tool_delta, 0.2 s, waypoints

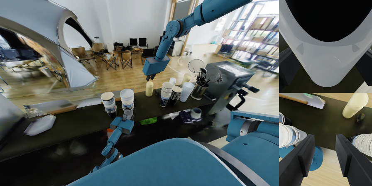R 72 314 528, -20 94 28, 85 3 52, 29. L -83 609 448, 29 25 92, 96 -1 -29, 63. Base. Head -23 40. Camera 645, 0 64 77, 100 -1 0

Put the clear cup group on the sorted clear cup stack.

R513452494501499496501 L500500500500500500497 B500500500
